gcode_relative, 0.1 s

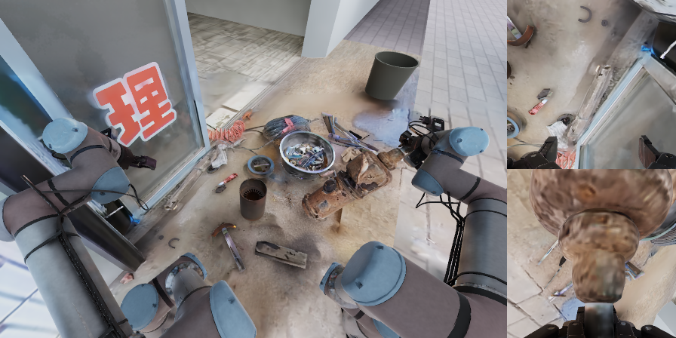R 537 -546 424, 69 -17 -70, 59 69 42, 26. L 383 449 419, 49 -1 -87, 0 100 -1, 87. Camera -100 52 981, 66 0 -75, 3 -100 3

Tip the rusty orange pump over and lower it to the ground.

T1 G91 G1 X0.9 Y-4.4 Z-3.4 A0.6 B0.0 C0.0 S0.0
